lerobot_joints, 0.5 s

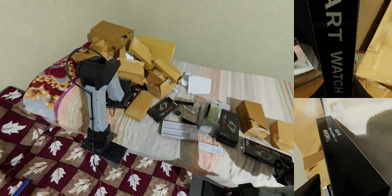R joints -64 119 33 30 -53 49, 261 -514 72, 87 4 -49, -49 13 -86, 52. L joints 5 111 26 49 -6 -94, 392 326 92, 80 16 -57, 56 11 82, 21. Camera -140 9 755, 60 23 -77, 37 -93 1
{"right_j1.pos": -64.4, "right_j2.pos": 118.7, "right_j3.pos": 33.0, "right_j4.pos": 30.5, "right_j5.pos": -53.4, "right_j6.pos": 49.2, "right_grip.pos": 53, "left_j1.pos": 4.7, "left_j2.pos": 111.1, "left_j3.pos": 26.4, "left_j4.pos": 49.3, "left_j5.pos": -5.5, "left_j6.pos": -94.1, "left_grip.pos": 22}

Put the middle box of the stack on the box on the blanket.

{"right_j1.pos": -69.7, "right_j2.pos": 107.7, "right_j3.pos": 28.3, "right_j4.pos": 18.4, "right_j5.pos": -45.7, "right_j6.pos": 42.9, "right_grip.pos": 53, "left_j1.pos": 3.6, "left_j2.pos": 107.1, "left_j3.pos": 18.9, "left_j4.pos": 58.7, "left_j5.pos": -6.3, "left_j6.pos": -95.3, "left_grip.pos": 0}
